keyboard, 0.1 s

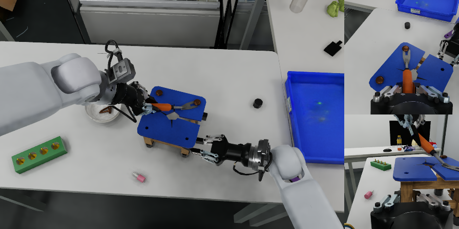R 45 810 310, -93 24 27, 28 0 96, 24. L -42 714 386, 52 83 19, 31 3 -95, 21. Camera 896, 0 89 45, 100 0 0

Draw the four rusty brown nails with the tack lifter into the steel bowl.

R> x24 L> d5 w2 l1 x21
